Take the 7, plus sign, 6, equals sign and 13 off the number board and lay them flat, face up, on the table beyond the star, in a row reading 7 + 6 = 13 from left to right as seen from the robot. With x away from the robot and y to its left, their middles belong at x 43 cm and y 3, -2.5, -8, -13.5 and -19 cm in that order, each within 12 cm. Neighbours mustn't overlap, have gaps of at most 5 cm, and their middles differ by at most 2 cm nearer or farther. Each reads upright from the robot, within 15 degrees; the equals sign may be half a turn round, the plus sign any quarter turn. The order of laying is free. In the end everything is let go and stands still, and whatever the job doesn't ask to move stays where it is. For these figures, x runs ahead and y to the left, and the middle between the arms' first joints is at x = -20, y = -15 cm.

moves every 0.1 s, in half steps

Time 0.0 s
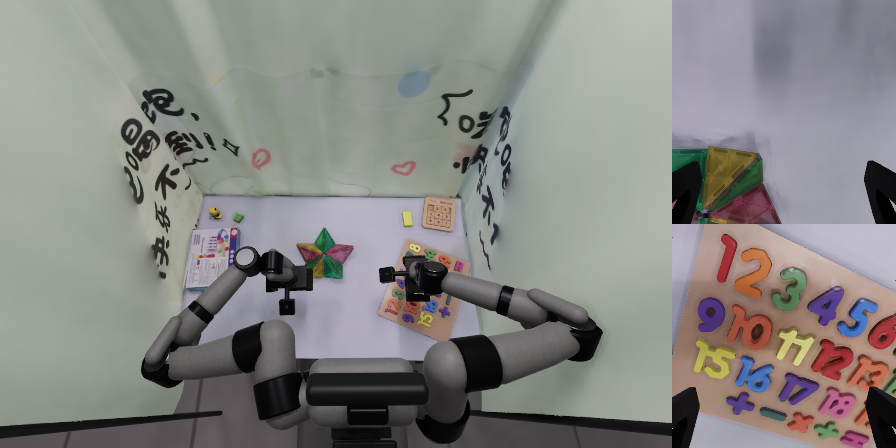C563 R554765331501600500501500600089e608674280 L462766330500600498400500496089e404707270

R511510514500484500464
R524522526500468500464
R539528531498464498478
R541526528497464496500
R539526529497464496500
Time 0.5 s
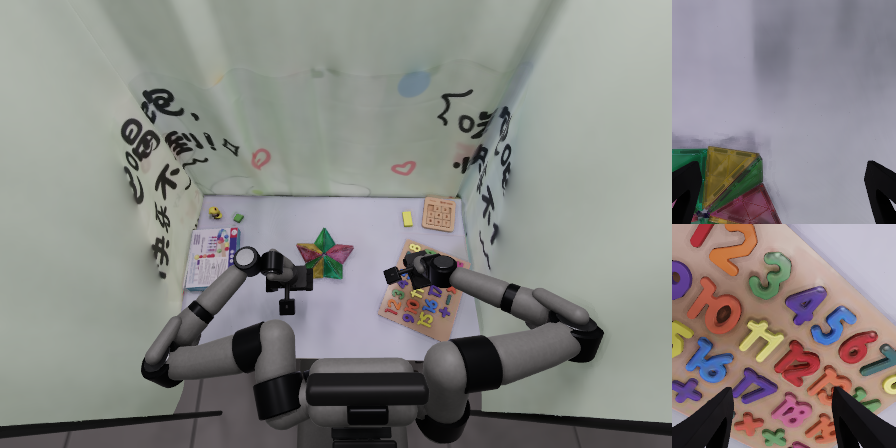C563 R559770339500600501471499596052e608674279 L462766330500600498400500496089e404707270

R537528529498462498500
R537528531498462498500
R534530528498462498500
R530530527498462498500
R532530526498462498500
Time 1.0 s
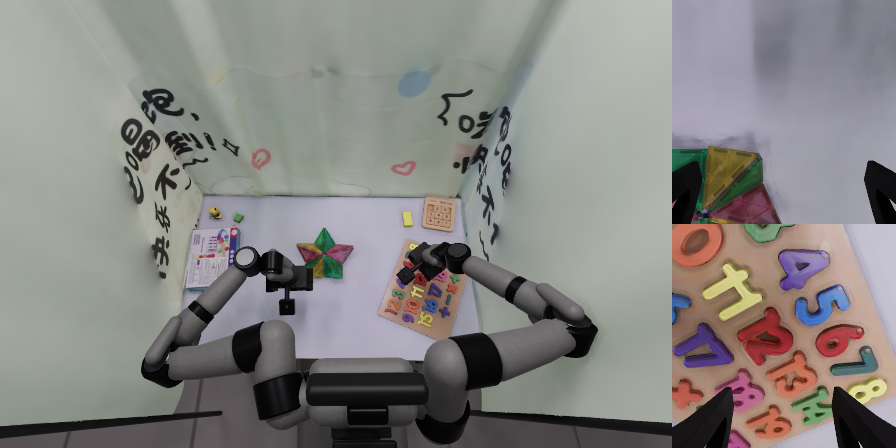C563 R566775348500600502439499579053e607677282 L462766330500600498400500496089e404707270

R530532529498462498500
R530534529498462498500
R526536527498462500500
R523536524498464500500
R515526513500478500500
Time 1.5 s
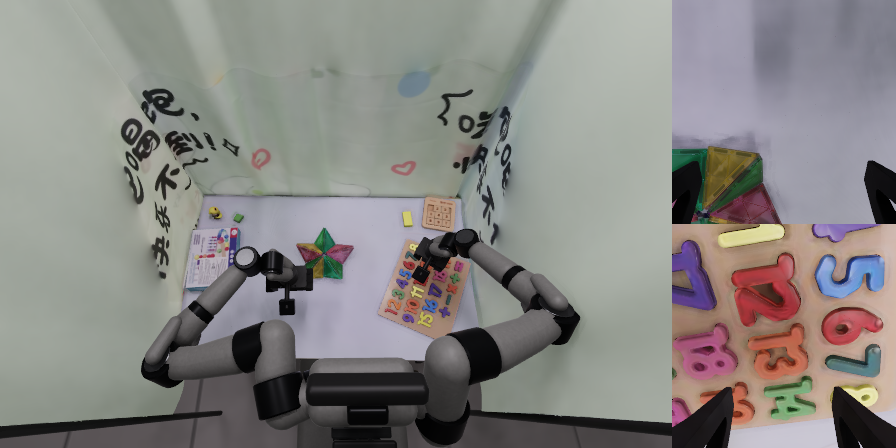C563 R573782356501600502417500556053e605683289 L462766330500600498400500496089e404707270

R510524508498482500500
R510526508498478502500
R515528511500480500500
R511524504498486500500
R504520499498494500500
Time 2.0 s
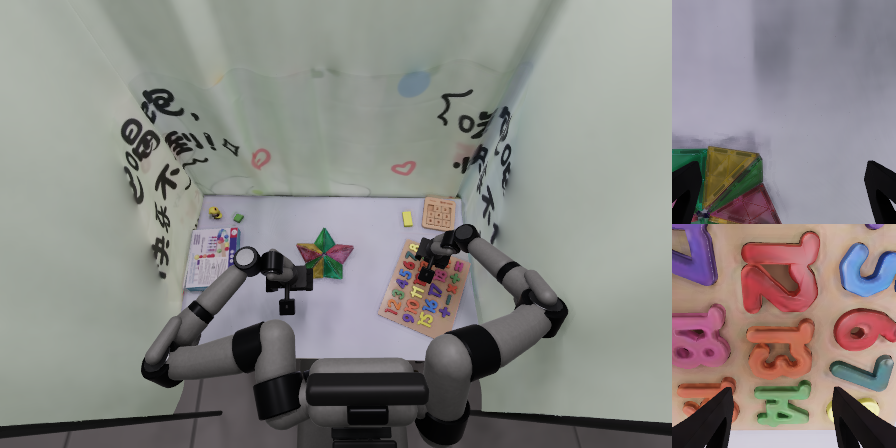C563 R574786359501600502409500542053e603687292 L462766330500600498400500496089e404707270

R504518499
R505518497498498500500
R506518499
R506516499
R504516497
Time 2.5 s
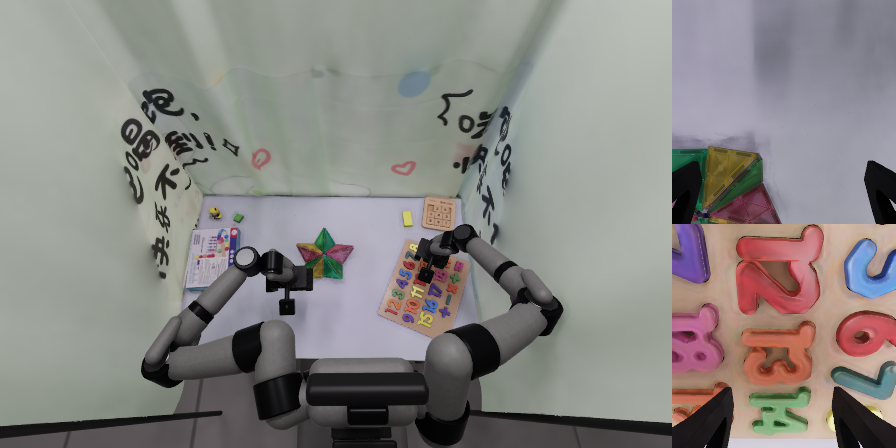C563 R574789359501600501409500541053e602689294 L462766330500600498400500496089e404707270

R505516495
R505512497
R505508497
R505504495
R505504495
R505504495
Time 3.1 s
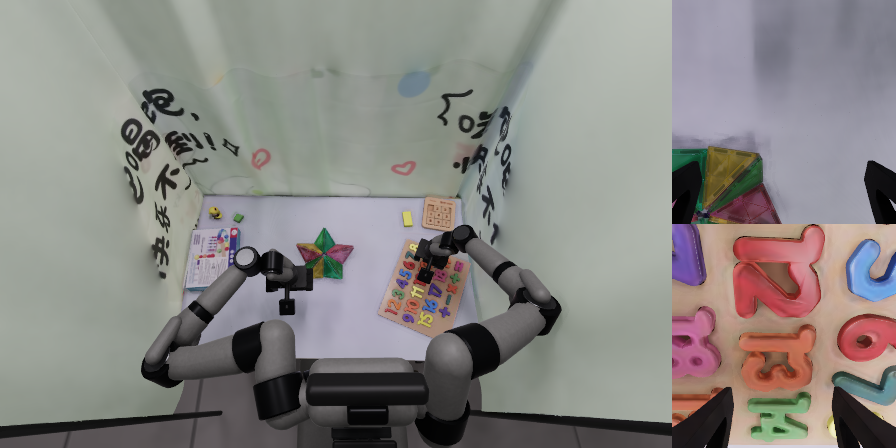C563 R574790359501600501409500541053e602690294 L462766330500600498400500496089e404707270

R503504495
R504504497
R504502499
hold
hold
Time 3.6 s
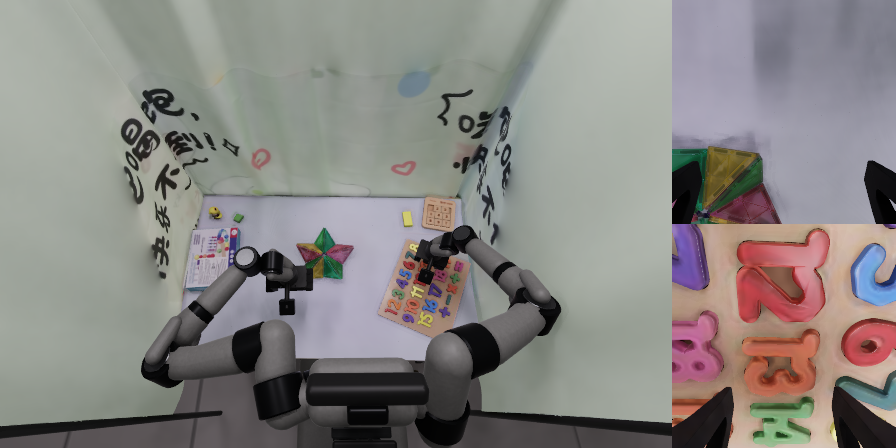C563 R575791359501600501409500541053e602691294 L462766330500600498400500496089e404707270

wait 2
R502510502
R504518501
R504522499
R496520499
R495512503
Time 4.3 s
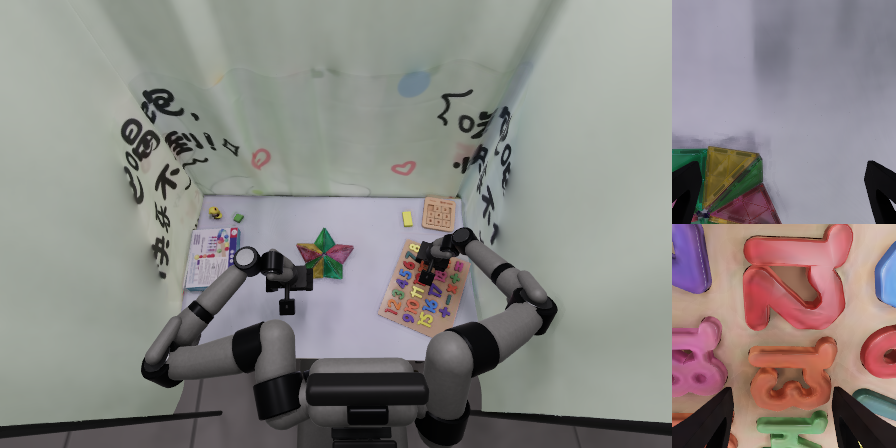C563 R576795359501600501409501541053e601693294 L462766330500600498400500496089e404707270

R496510503
R496506501
R498504500
R498502500500498502483
R498500500502498500483
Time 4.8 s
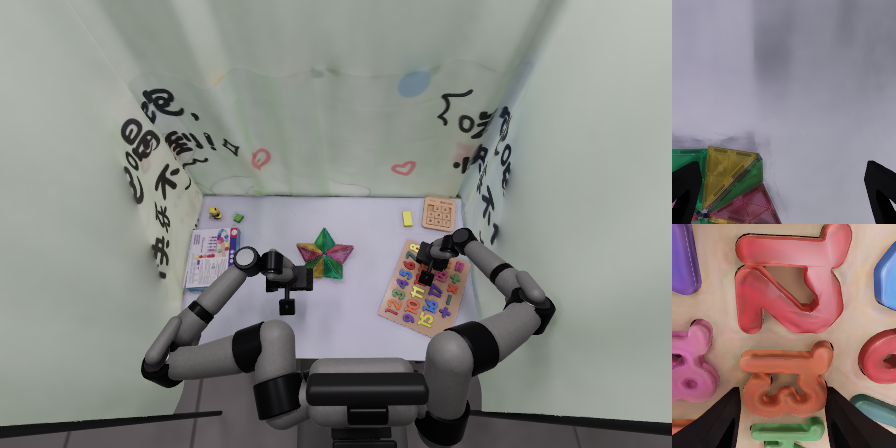C563 R576796359500600501408500540043e601694295 L462766330500600498400500496089e404707270

R498500500500500500491
R498500500500500500494
R498500498500500500494
R500500498500500500494
R500498498500500500504
R498496498
R498494498
R500494498
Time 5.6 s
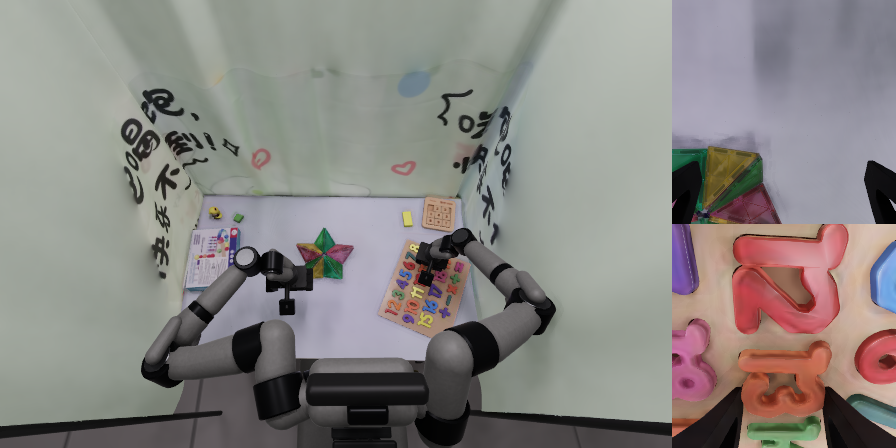C563 R575795359500600501408499540042e601693295 L462766330500600498400500496089e404707270

R502490498
R502484498
R502474500
R504466501
R505474503
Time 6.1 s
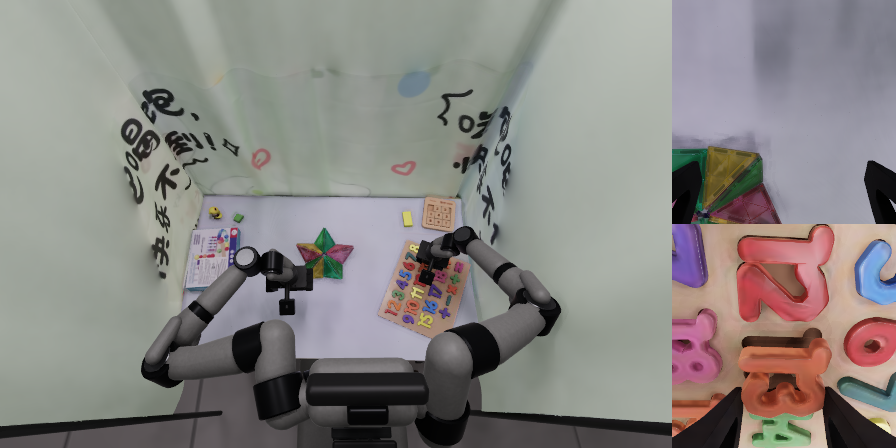C563 R575791359500600501408499540042e602691294 L462766330500600498400500496089e404707270

R507488503
R504498499
hold
hold
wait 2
R491490514500514500500
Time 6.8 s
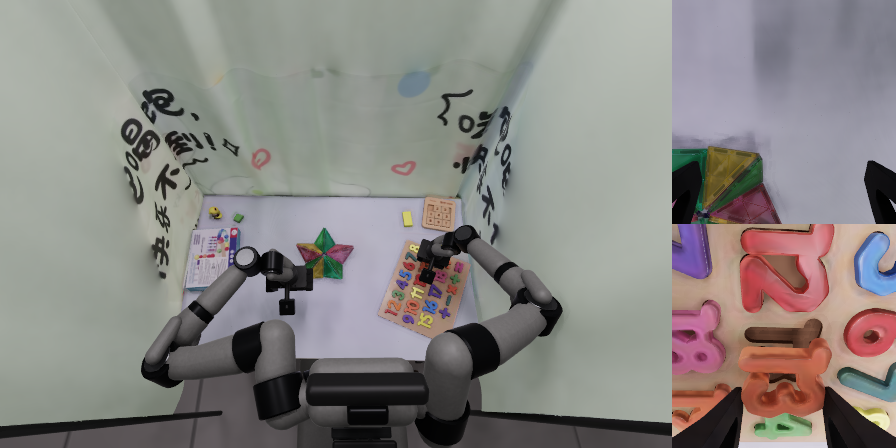C563 R575790359500600501409499542042e602690294 L462766330500600498400500496089e404707270

R480480531502528502500
R468480551504534501500
R456488556505534503500
R451494561505536503500
R461500557505538503500
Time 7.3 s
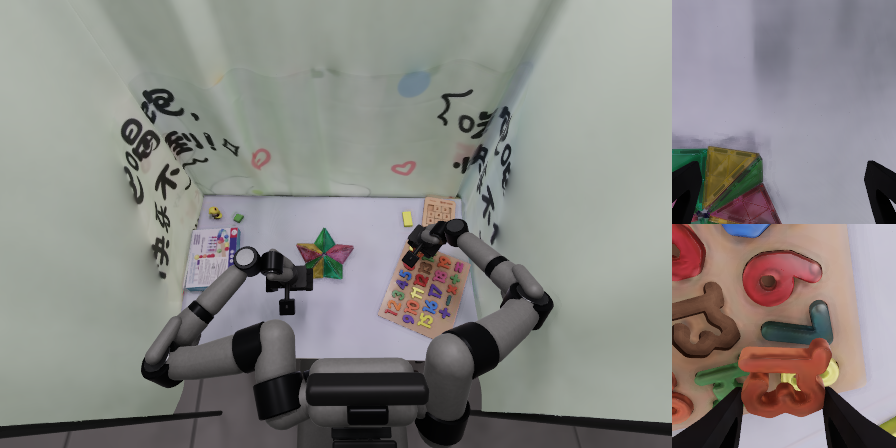C563 R568787371499600504426497568042e598692298 L462766330500600498400500496089e404707270

R463502557503538504500
R459504551503538504500
R458504553503538504500
R454504554503538504500
R456504554503538504500
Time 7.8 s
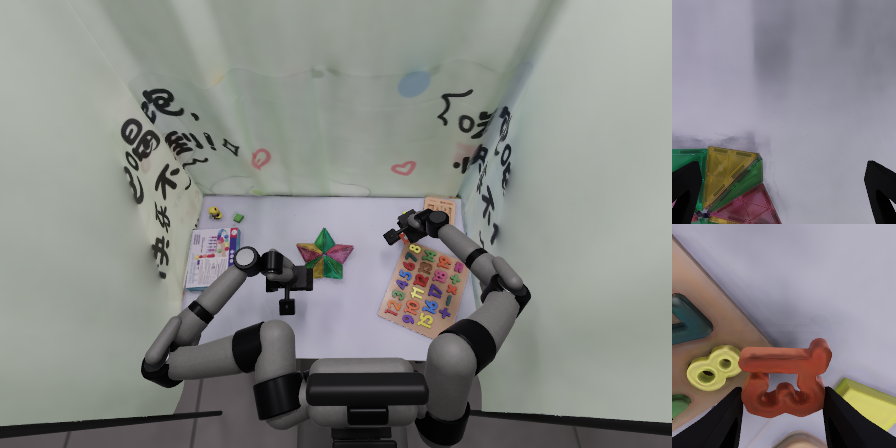C563 R559786385500600508454493589042e590698305 L462766330500600498400500496089e404707270

R453504550503536504500
R455506552503538504500
R455506552501538504500
R455512550501536504500
R458514543503530504500
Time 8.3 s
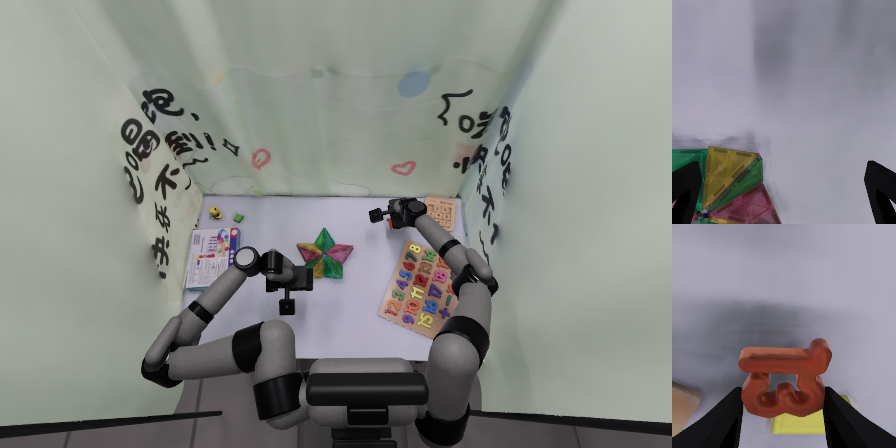C563 R550787398499600509487491599042e577704312 L462766330500600498400500496089e404707270

R467512529502522502500
R478516523502514502500
R486520521502508500500
R489520517502506500500
R485518515
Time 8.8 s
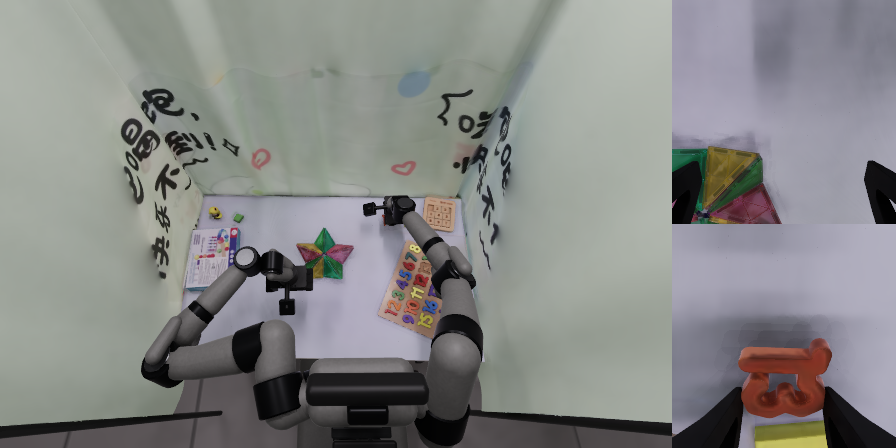C563 R547791403500600509498491600042e567707316 L462766330500600498400500496089e404707270

R486510513504502501500
R491510508
R495512505
R501514504
R501514504
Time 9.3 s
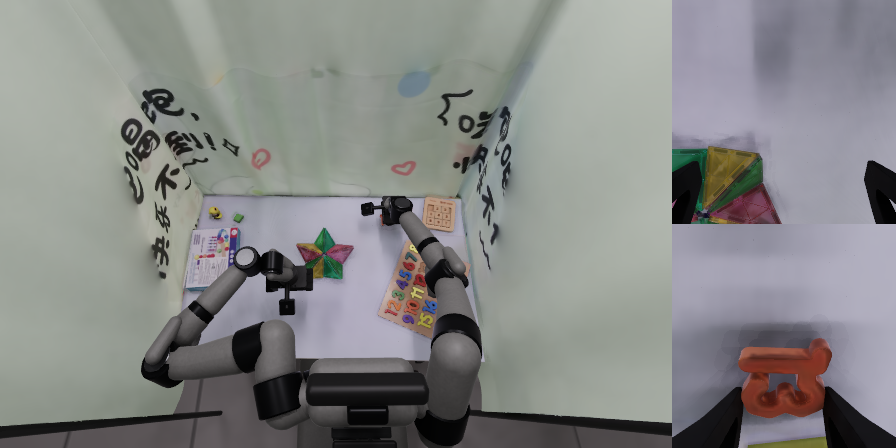C563 R545794404500600510499490600042e563708317 L462766330500600498400500496089e404707270

R499514504
R497512505
R497506505502498500514
R498504502502500500510
R499502504502500500506
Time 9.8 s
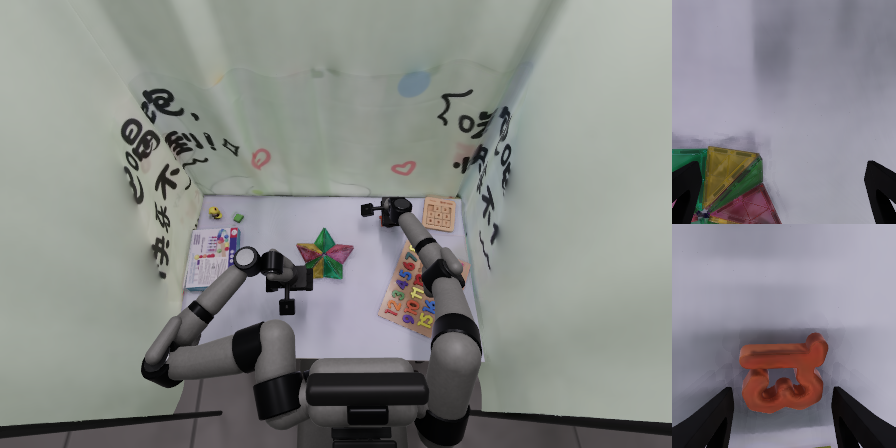C563 R545795404500600510499490600052e561708317 L462766330500600498400500496089e404707270

hold
hold
hold
hold
hold
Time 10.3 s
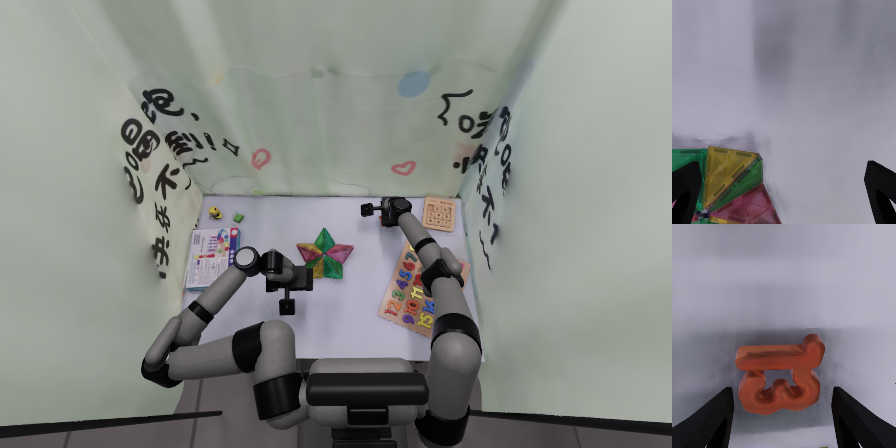C563 R545795405500599511499489599052e562708317 L462766330500600498400500496089e404707270

hold
hold
R509476492500496500500
R516452487500492500500
R544448477497484496500
R569458468497478495500
